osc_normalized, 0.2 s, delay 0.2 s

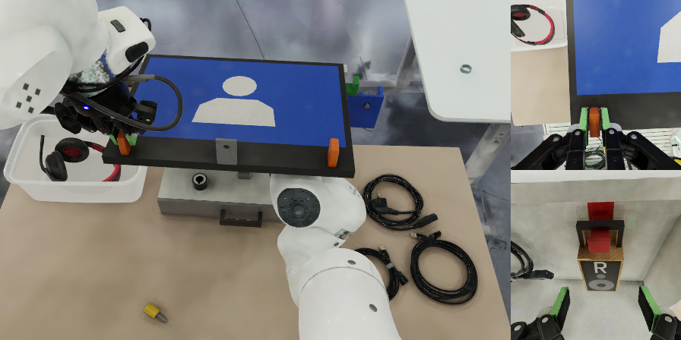R 699 -110 209, 88 1 -48, 1 -100 -1, 78. L 468 162 463, 21 -1 -98, -4 -100 0, 13. Camera 24 -54 1009, 58 2 -82, 3 -100 0

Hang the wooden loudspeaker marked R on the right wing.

[0.047, 0.003, -0.029, 0.000, 0.011, -0.023, -0.85, 0.000, 0.000, 0.000, 0.000, 0.000, 0.000, 0.99]
